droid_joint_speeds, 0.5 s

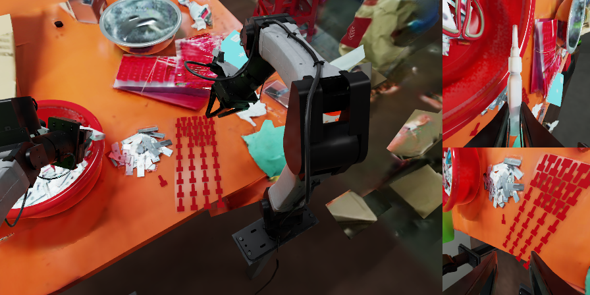R joints -18 85 72 -76 -38 -18, 273 -210 179, 20 57 -79, 7 -82 -57, 36. L joints -14 83 57 -20 18 -67, 371 80 162, 57 -47 -68, 46 -50 73, 14. Camera -117 -1 706, 47 -27 -84, -49 -87 1

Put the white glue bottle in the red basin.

[-1.17, -0.14, -0.45, 0.18, -0.18, -1.31, 0.69, 0.28, 0.30, 0.07, 0.16, -0.44, -0.56, 1.00]
